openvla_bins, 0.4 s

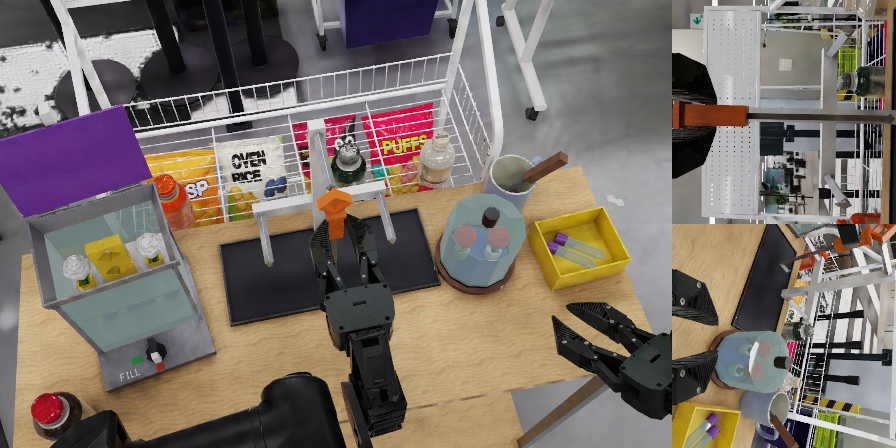R 302 122 878, -50 -39 77, 82 -50 28, 26. L -1 -2 872, -21 -82 54, -98 19 -9, 20. Camera 1088, 0 -48 -88

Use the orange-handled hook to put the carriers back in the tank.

128 128 128 128 128 128 70 128 128 128 128 128 128 12
